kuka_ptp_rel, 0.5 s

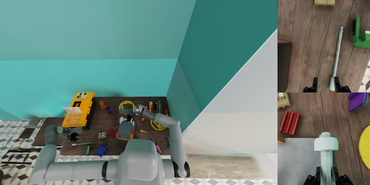R joints 83 9 -93 -72 55 48 32, 456 140 127, 6 50 -86, 99 -13 0, 24. L joints -10 108 43 -74 -31 -20 -66, 272 620 121, 8 -17 -98, -97 -25 -3, 32. Camera -48 -1 1192, 64 1 -77, 0 -100 -1

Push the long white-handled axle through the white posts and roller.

R: GRIP(0.0)
L: PTP_REL {A1 7.09, A2 -3.68, A3 -2.47, A4 5.65, A5 9.58, A6 -4.98, A7 5.51}
L: GRIP(31.1)
